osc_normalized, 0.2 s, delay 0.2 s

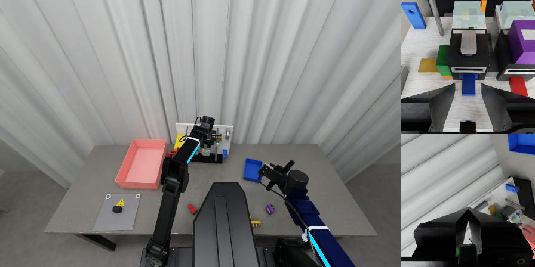R 328 -253 331, 94 5 -33, -31 49 -82, 0. L 579 46 269, 66 -8 -75, 10 99 -2, 39. Camera -105 74 996, 70 1 -72, -1 -100 -1

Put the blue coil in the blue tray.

[0.000, 0.000, 0.000, 0.000, 0.000, 0.000, 1.00, -0.003, 0.006, 0.000, -0.003, -0.001, 0.006, 1.00]
